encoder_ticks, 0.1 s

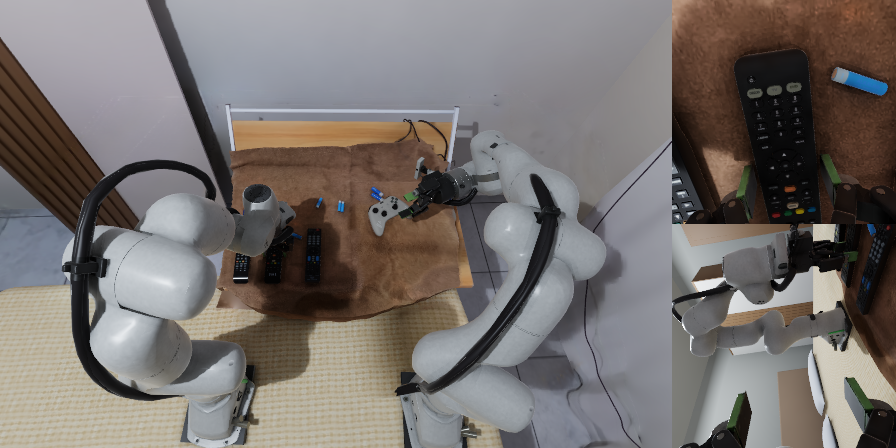R joints -30 36 18 -100 50 66 -48, 474 -197 210, -50 87 0, 0 0 -100, 88. L joints 2 1 -17 -153 1 154 -17, 401 195 14, -1 0 -100, 4 -100 0, 63. Camera -121 -5 1112, 51 0 -86, 4 -100 2
1704,2457,2254,908,2613,2796,1499,88,2070,2060,1854,305,2054,3802,1860,63

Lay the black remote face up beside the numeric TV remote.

1704,2457,2254,908,2613,2796,1499,88,2069,2045,1853,306,2044,3787,1867,63
